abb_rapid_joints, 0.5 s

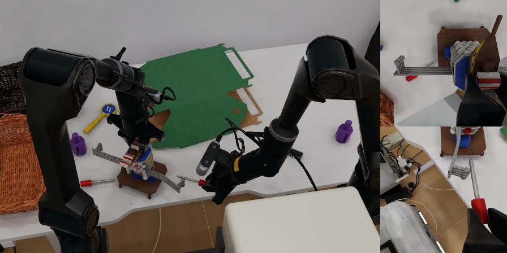R joints 74 114 -29 27 -29 -13, 130 6 106, 31 48 -82, 85 -53 1, 16. L joints -30 100 -49 2 40 0, 245 165 155, 1 0 -100, -56 -83 0, 29. Camera -399 157 989, 63 -12 -77, -19 -98 0
T_ROB_R: MoveAbsJ [73.6,114.1,-28.9,26.6,-28.7,-13.4], vmax, fine, tool0;
T_ROB_R: g_MoveTo 16.2;
T_ROB_L: MoveAbsJ [-29.5,100.3,-49.1,1.5,39.8,0.3], vmax, fine, tool0;
T_ROB_L: g_MoveTo 28.5;

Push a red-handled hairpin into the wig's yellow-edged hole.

T_ROB_R: MoveAbsJ [72.4,112.6,-34.5,30.6,-27.4,-17.5], vmax, fine, tool0;
T_ROB_R: g_MoveTo 0.0;
T_ROB_L: MoveAbsJ [-28.1,91.3,-50.2,-0.5,46.6,-1.7], vmax, fine, tool0;
T_ROB_L: g_MoveTo 49.4;
